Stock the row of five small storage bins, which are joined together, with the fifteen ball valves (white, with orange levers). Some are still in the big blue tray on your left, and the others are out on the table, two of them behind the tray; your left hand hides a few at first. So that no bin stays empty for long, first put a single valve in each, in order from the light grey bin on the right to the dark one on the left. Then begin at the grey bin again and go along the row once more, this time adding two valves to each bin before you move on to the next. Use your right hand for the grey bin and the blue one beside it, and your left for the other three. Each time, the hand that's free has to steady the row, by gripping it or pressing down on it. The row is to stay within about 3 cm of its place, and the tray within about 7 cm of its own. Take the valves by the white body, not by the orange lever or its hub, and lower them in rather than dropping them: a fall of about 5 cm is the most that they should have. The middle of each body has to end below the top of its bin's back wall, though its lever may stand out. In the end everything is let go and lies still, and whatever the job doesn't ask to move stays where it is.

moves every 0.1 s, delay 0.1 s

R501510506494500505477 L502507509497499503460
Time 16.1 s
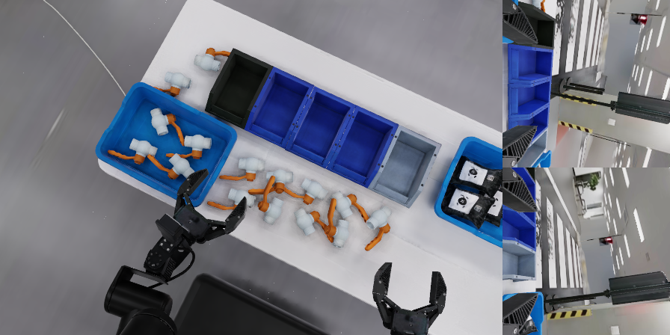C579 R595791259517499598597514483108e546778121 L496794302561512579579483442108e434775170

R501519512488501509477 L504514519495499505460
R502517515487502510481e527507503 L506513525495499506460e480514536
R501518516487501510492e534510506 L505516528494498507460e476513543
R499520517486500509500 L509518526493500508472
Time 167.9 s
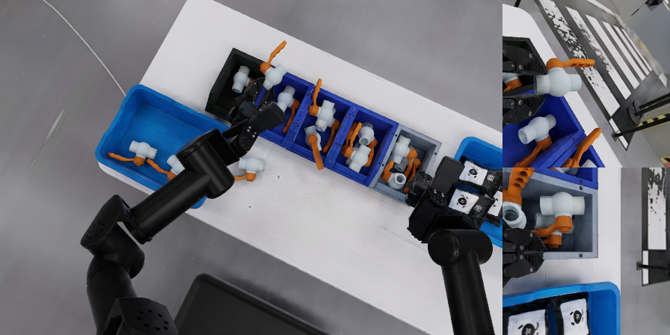C579 R618839311524582552591500458003e610763199 L515826366532549581566550444029e437776256

L511517486504502501490
L508515489503501500490
L507512493505501500490
L508515490503501500490
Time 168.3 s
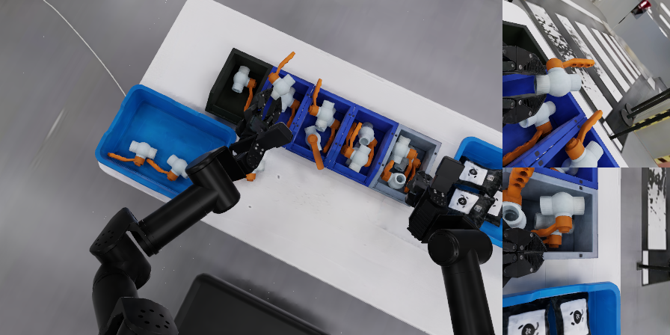C579 R618839311524582552591500458003e610763199 L520831362534542584565554447029e440780251

L504513493
L503510496
L503510496
L502508497
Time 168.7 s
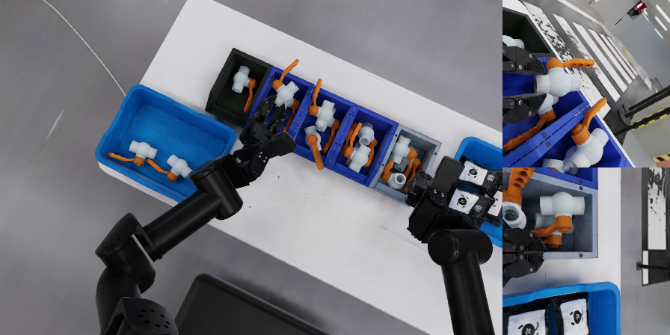C579 R618839311524582552591500458003e610763199 L522836359534541585565555447029e442782250

L501507498
L500507499
L500508500
L500505500
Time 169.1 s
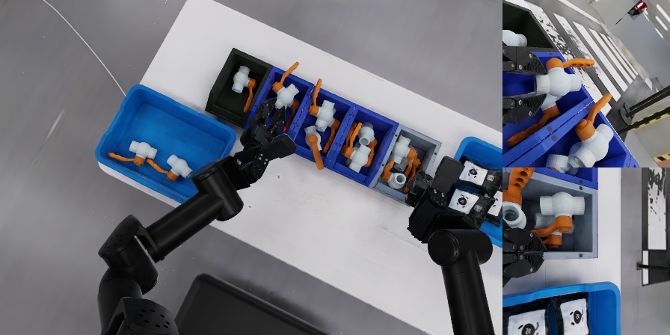C579 R618839311524582552591500458003e610763199 L523839359534541585565555447029e443782249

L500502500500500501514
L501501499500500501509
L501501499500500501508
hold
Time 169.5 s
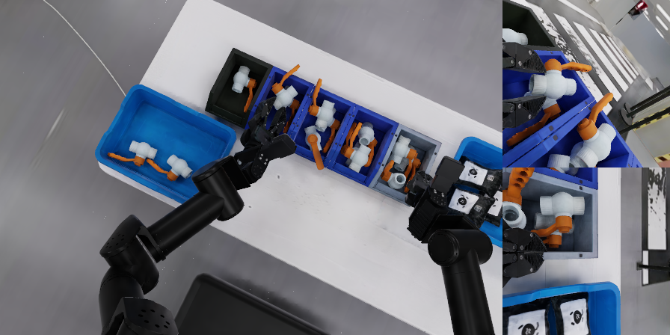C579 R618839311524582552591500458003e610763199 L523840359534541585564555447036e444783249

hold
hold
hold
hold
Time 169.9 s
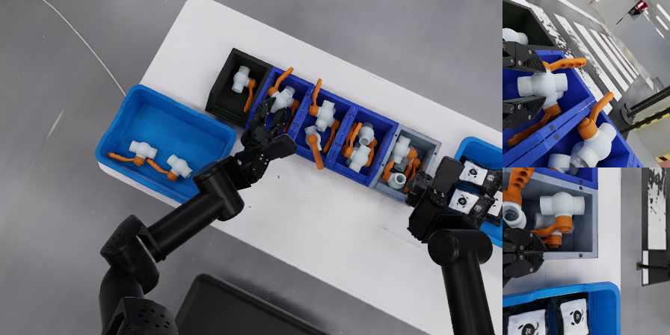C579 R618839311524582552591500458003e610763199 L523840359534541585564556447037e444782249

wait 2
L499490497499502501500
L497480495497504503500
L494475490493506506500
L493477484489508509500
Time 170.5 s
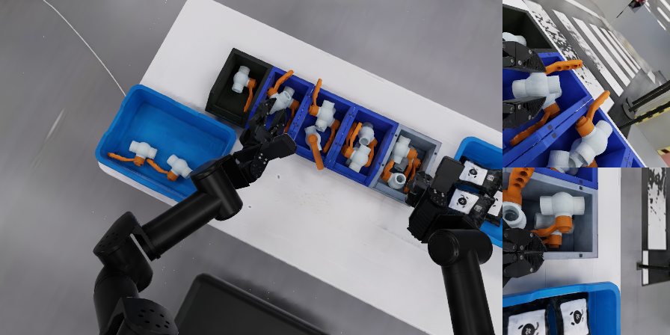C579 R618839311524582552591500458003e610763199 L522836356536546581560556442037e440780251

L494482479488510510540
L494489476489511510540
L493498472489512510537
L492500472488512509519
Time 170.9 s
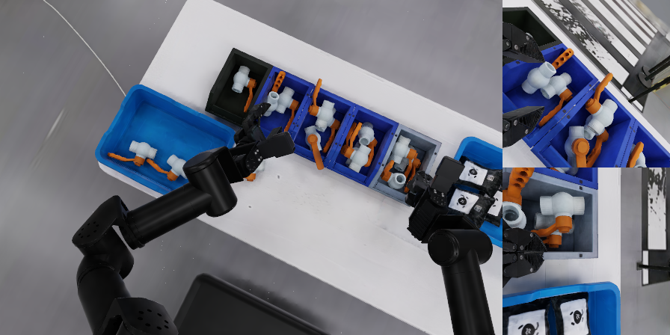C579 R618839311524582552591500458003e610763199 L519832346538565565542551425071e432773257

L492502473488512508508
L492502474489513508500
L491503473488514507500
L491503474488513506500
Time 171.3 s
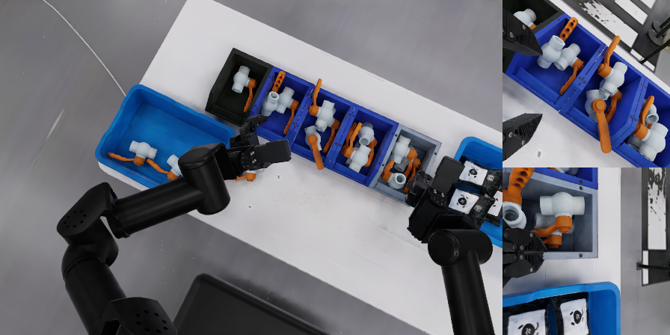C579 R618839311524582552591500458003e610763199 L517834334540580544521539410084e426765262

L494501487494507503500
L496501488495507502500
L495503482492509503500
L494501487494508503500
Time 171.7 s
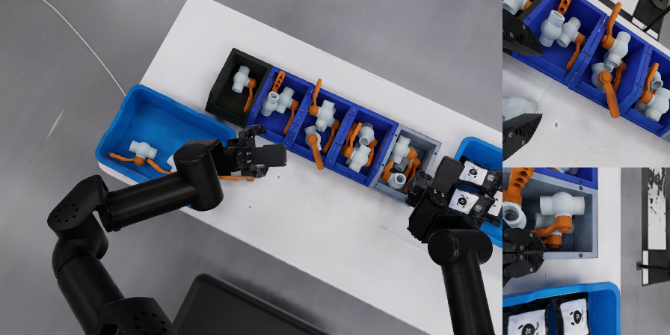C579 R618839311524582552591500458003e610763199 L515835325541587527506527404084e423759264

L495501491496506502500
L495501492496505502500
L496501493496504501500
L497500496497504501500
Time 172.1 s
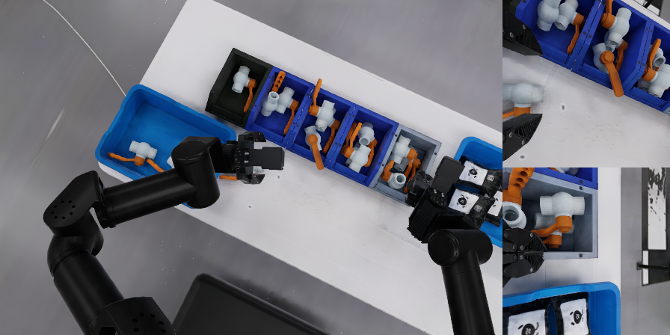C579 R618839311524582552591500458003e610763199 L513836320541590517496520402084e422756266

L496501495497503501500
L497501495498503500500e498500498
L496501495497503500500
L496501495497503501500
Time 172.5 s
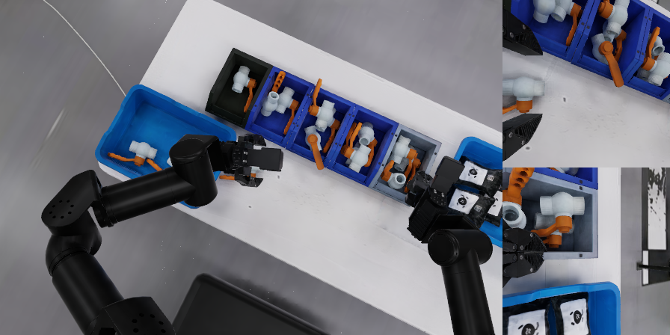C579 R618839311524582552591500458003e610763199 L513836317541591511491516402084e421755266

L497500500
hold
hold
hold
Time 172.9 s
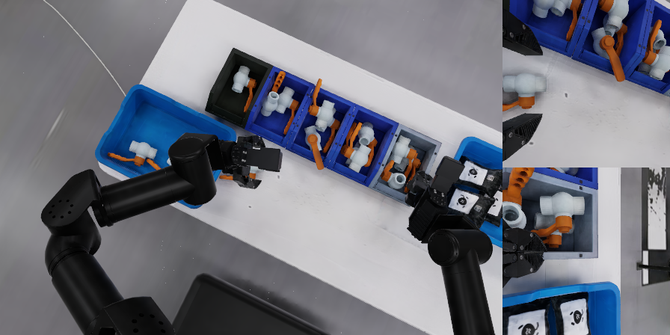C579 R618839311524582552591500458003e610763199 L512836316540591508489514402084e421755266

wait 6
L503514501500500500464
L507528503500500500464
L507534500499500500472
L506530500500500500490
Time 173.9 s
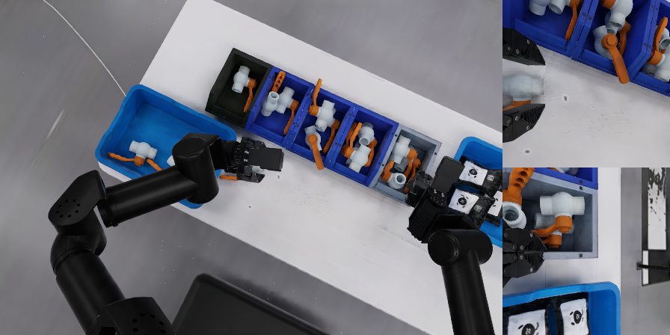C579 R618839311524582552591500458003e610763199 L514843318541591509489514402054e424758266

L504523501
L504518499
L502509499499499500460
L501504498499500500460
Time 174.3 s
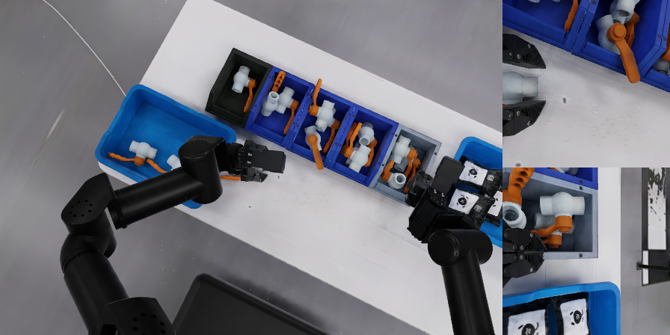C579 R618839311524582552591500458003e610763199 L515851319541591509489515402044e427762265

L501501499500500500460
L501501499500500500471
L501501499500500500471
L501501499500500500471
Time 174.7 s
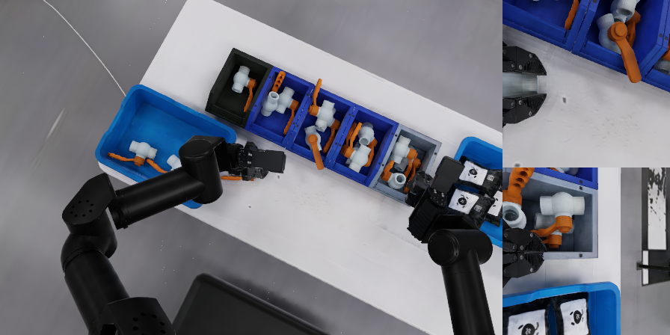C579 R618839311524582552591500458003e610763199 L515851319541591509489514402029e428762265

L508494493
L515487488
L514475494501495499490
L506468505502490499490
L502468514503486498490
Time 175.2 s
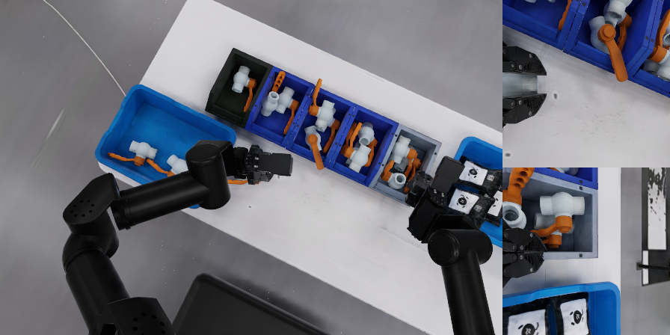C579 R618839311524582552591500458003e610763199 L518845317539591512495515401029e428762266

L501472517503483497490
L502474517503483496490
L502474518503483496490
L501474518503482495490
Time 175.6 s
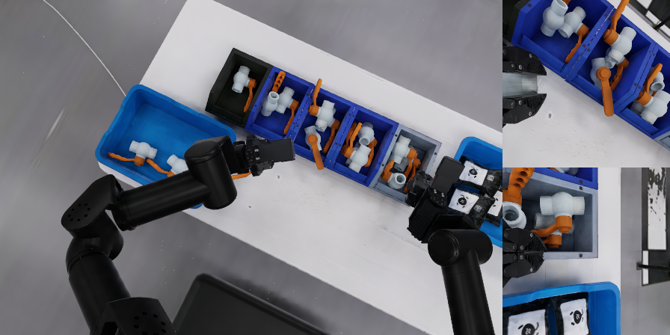C579 R618839311524582552591500458003e610763199 L517834324537589526519520404029e430764265

L501474518503483494490e514519489
L501475518503483493490
L501474519504483493490
L500474518504483493490
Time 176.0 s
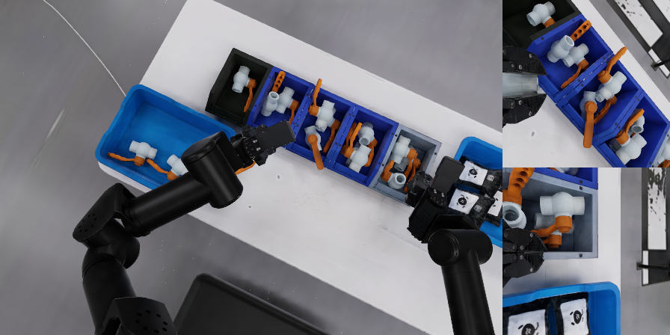C579 R618839311524582552591500458003e610763199 L517824332535585540544522413029e436771261

L500474519504483492490
L501485510502491494490
L501495502500498498490
hold
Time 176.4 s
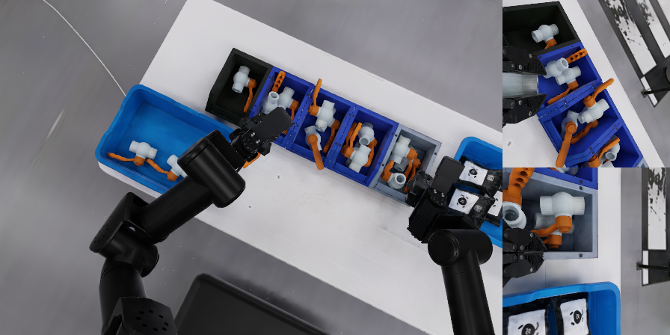C579 R618839311524582552591500458003e610763199 L517816338534580550560522423029e443777258

hold
hold
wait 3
L504507511500494497490
L508514522500488494490
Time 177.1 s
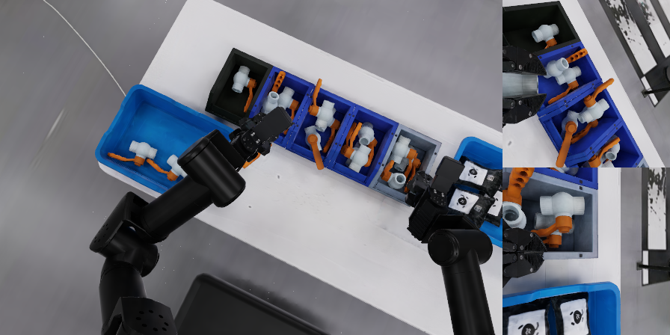C579 R618839311524582552591500458003e610763199 L517817339534580550562521424029e445777257

L510519525499485493490
L509519525499485493490
L509518525499486493490
L508517524500487493490
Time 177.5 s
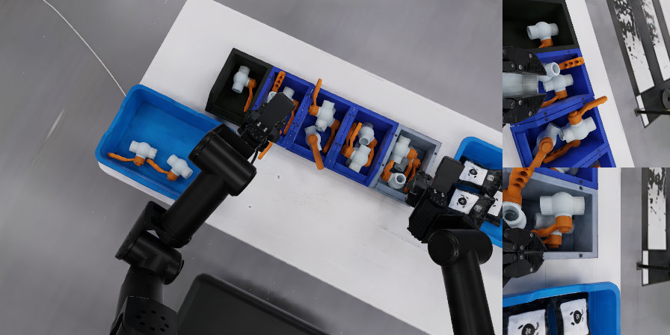C579 R618839311524582552591500458003e610763199 L521824349531577556577515438029e456782254

L505511515500492495490
L503511510499494496490e504499502
L503510513500493496490e503498503
L501510511500494497490
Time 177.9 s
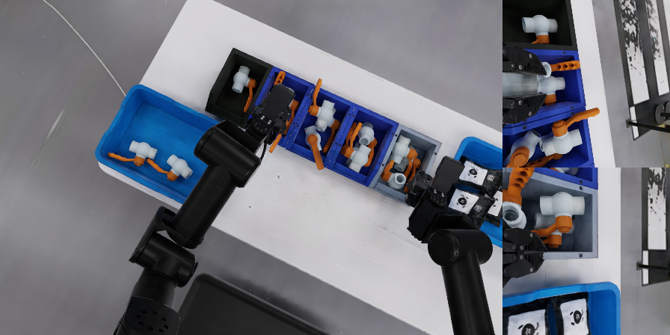C579 R618839311524582552591500458003e610763199 L524829355529575560585509448029e463782253

L502509507
L502508505
L501507504
L501505503e493497505
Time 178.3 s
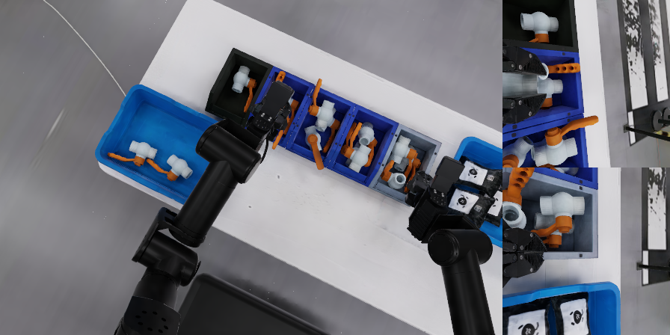C579 R618839311524582552591500458003e610763199 L524833358528574561587507451029e464782253

L501505502e491497505
L498507502
L500508500
L499505500
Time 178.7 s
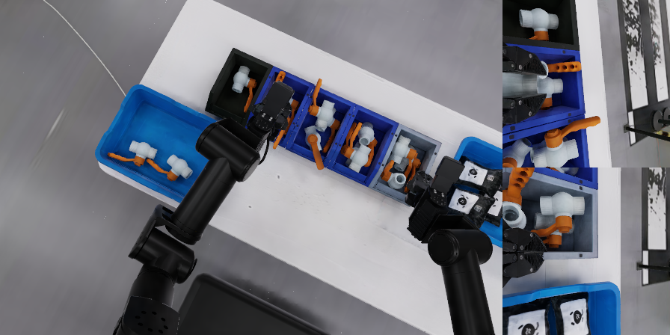C579 R618839311524582552591500458003e610763199 L525835359529574561587507451029e462781255

L498504500500500500514
L498504499500500501509
L498504499500500501507e494498503
L498503499e494498503
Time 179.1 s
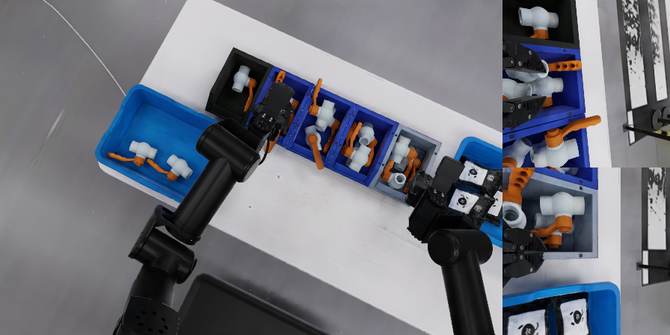C579 R618839311524582552591500458003e610763199 L525835359529574561587507451036e462781255

L497503500
L498502500
L498502500
L498502500
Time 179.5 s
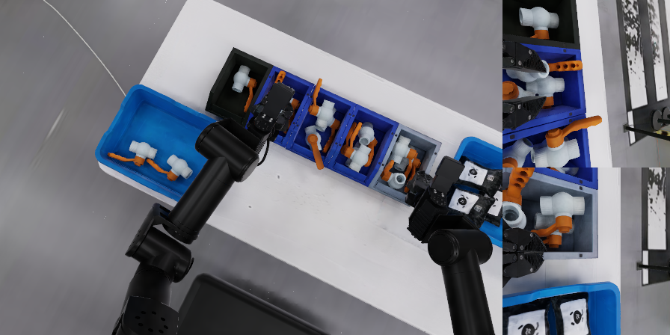C579 R618839311524582552591500458003e610763199 L525835359529574561587507451037e461781255

L498503500
L498503500
L497491498498498500500
L496479495497497499500
L494469493494493495500
L487471489491489493500
L480481486490487492511e508504493
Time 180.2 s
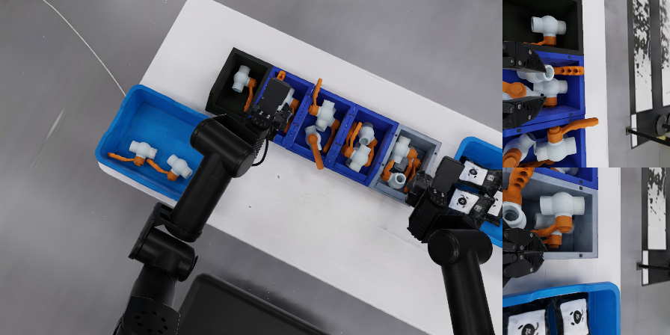C579 R618839311524582552591500458003e610763199 L522828355526578557590501457037e463781255

L475491483490486492511e506506490
L470502481489486494509
L473504481489486494500
L473505482490486494500
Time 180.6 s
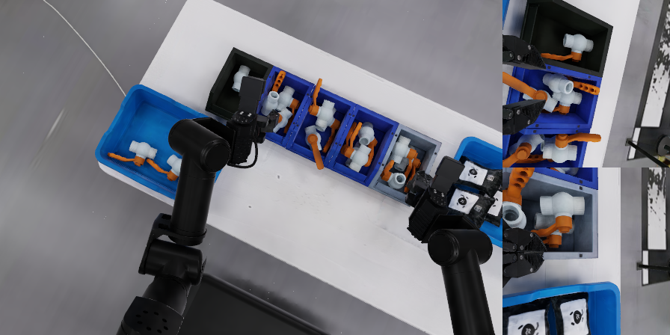C579 R618839311524582552591500458003e610763199 L512825348524583550596487476047e467783251

L471506482490486494500
L470509480489486495500
L472508480489485495500
L473508480490485495500
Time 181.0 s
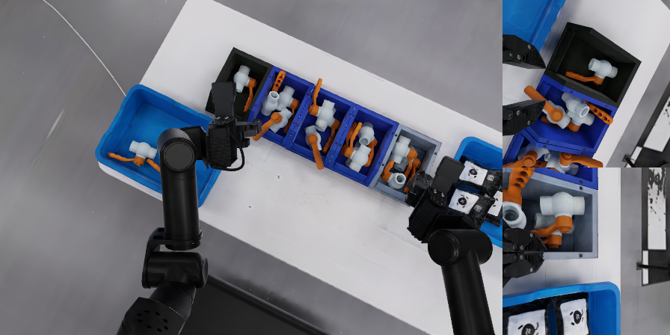C579 R618839311524582552591500458003e610763199 L500827340521588542598478499048e467785247

L473508480490485496500e493507487
L471508479490485497500
L471509479490485497500
L469512476490486500500
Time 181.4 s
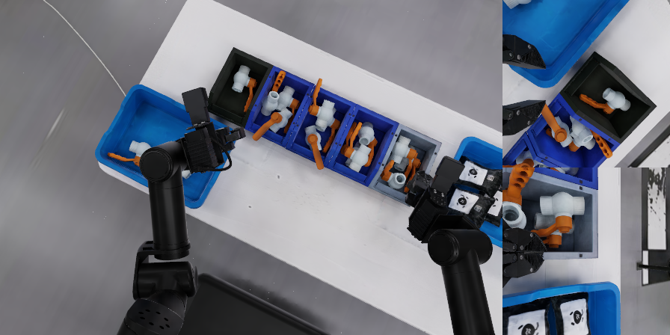C579 R618839311524582552591500458003e610763199 L490828333519592534593471524048e459787242

L471512475490487501500
L472509476490487500500e443487489
L471508478491486500500
L472508478491486500500
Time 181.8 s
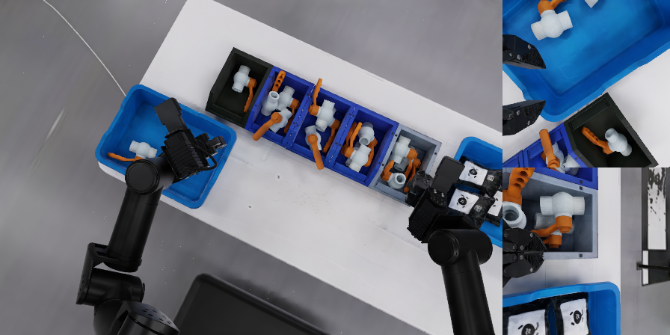C579 R618839311524582552591500458003e610763199 L480831325516595526586474545048e435785237

L475507479492487500500e464484491
L482504487495492501500e472485496
L486504488496494501500
L486503488496492501500
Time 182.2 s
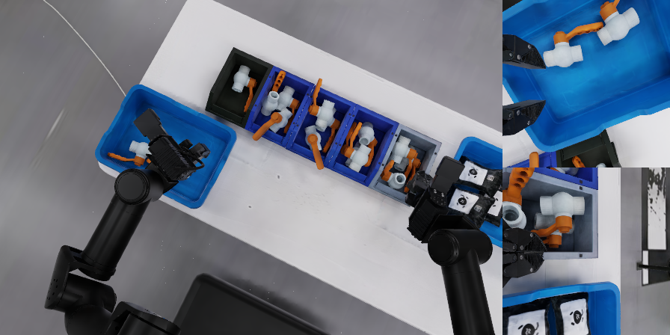C579 R618839311524582552591500458003e610763199 L469833318512598518575480563048e420779233

L488503490496493500500e485491496
L490502492497495500500e484489499
L490502493497495501500
L493502493498496501500
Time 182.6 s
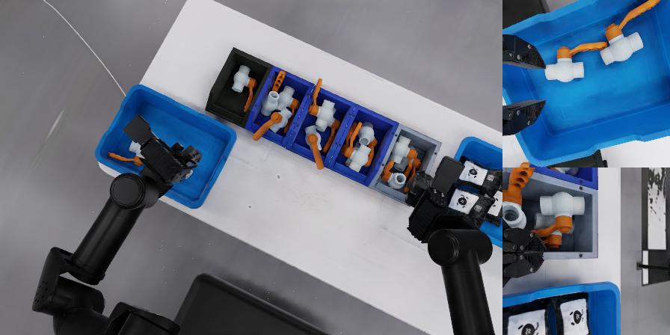C579 R618839311524582552591500458003e610763199 L465834314510599514569483571048e416776232

L495501495499497500500e486488502
L495501495498497500500e482483504
L492502495498497501500
L494503494498497500500
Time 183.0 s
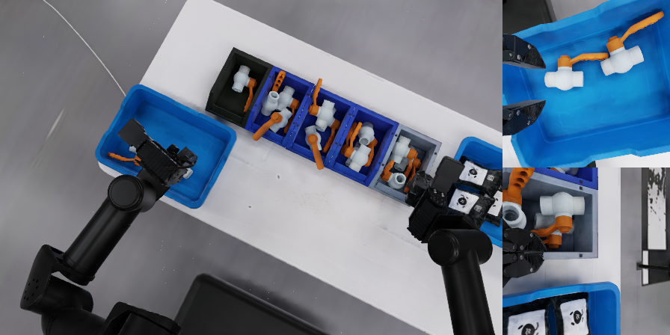C579 R618839311524582552591500458003e610763199 L462835312509599512565485574048e411773232

L495501496499497500500e488487504
L498500498e489487506
L498500498
L501501497
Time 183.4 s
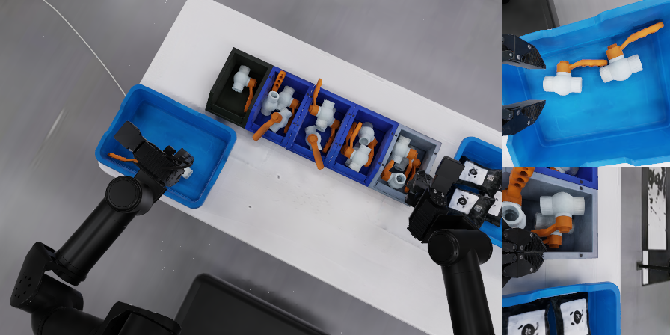C579 R618839311524582552591500458003e610763199 L461835312509599511563486577048e408769233

hold
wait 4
L503512501
L505523501500501500500
L505527501e500495510
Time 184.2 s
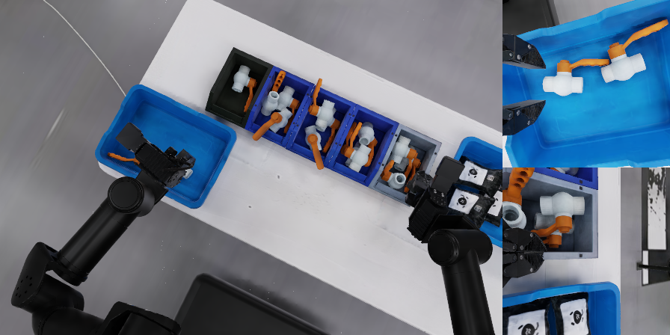C579 R618839311524582552591500458003e610763199 L462838311509599511563486576048e408770233

L504526502e498493512
L501521502
L501519500
L501514502
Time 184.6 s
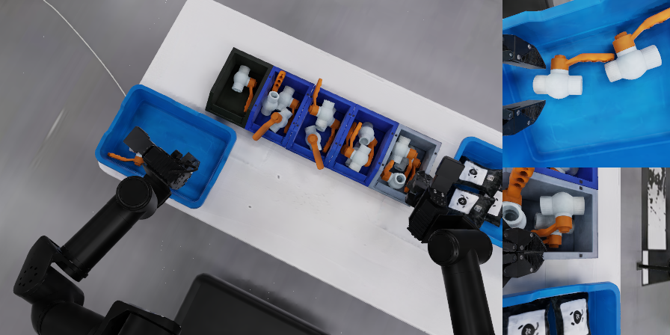C579 R618839311524582552591500458003e610763199 L463848312509599511563486576048e409769236

L501513502e501498507
L501507502500501500460e499496507
L499501501499501501460
L500499500500500500461
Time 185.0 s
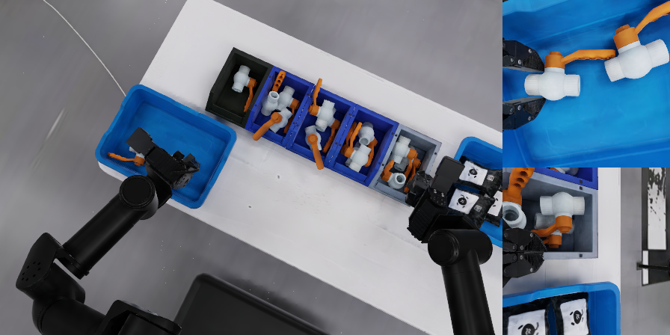C579 R618839311524582552591500458003e610763199 L463852312509599510564487576034e409769237

L500499501500500500472
L500500501500500500472
L500499502500500500472
L500486501
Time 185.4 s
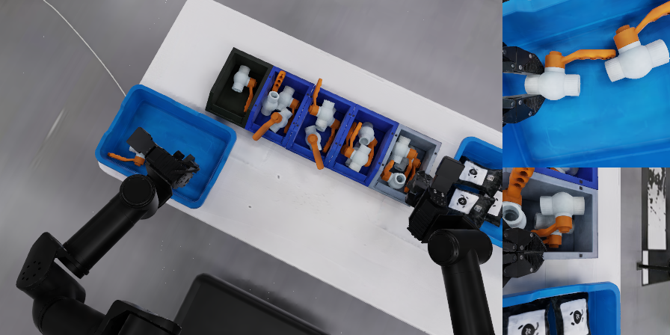C579 R618839311524582552591500458003e610763199 L463852312509599510564487576028e409768238

L500473501
L501468504503506500490
L502471505505512500490
L503476507506516500490e484471513
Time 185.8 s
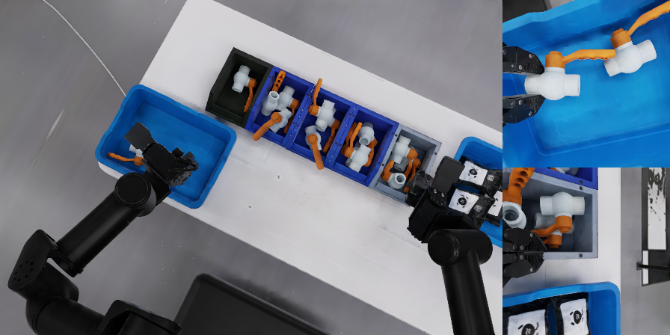C579 R618839311524582552591500458003e610763199 L464844312509599510566486574028e407766238

L504479509506517501490e486470516
L505482510506518502490
L509484512506519501490
L508486516507518502490
